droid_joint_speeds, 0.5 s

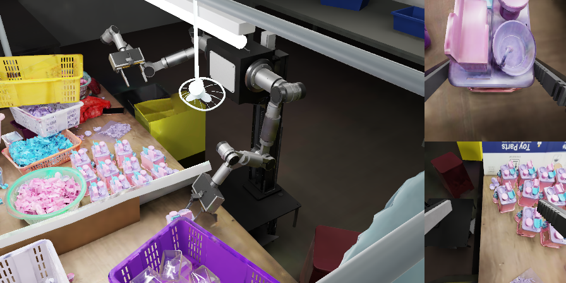R joints 160 -71 -72 -67 65 142 -61, 494 -293 366, -1 77 -64, 100 2 0, 92. L joints -97 -92 88 -116 -6 86 10, 598 418 80, 61 -11 -79, -16 -99 2, 77. Torso joints 601. Base. Camera 1149 1493 1278, -43 -70 -56, -85 53 0

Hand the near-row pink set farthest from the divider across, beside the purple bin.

[0.00, 0.00, 0.00, 0.00, 0.00, 0.00, 0.00, 0.00, 0.01, -0.01, 0.00, 0.00, 0.01, -0.03, 0.00, 0.00, 0.000, 0.000, 0.000, 0.000]
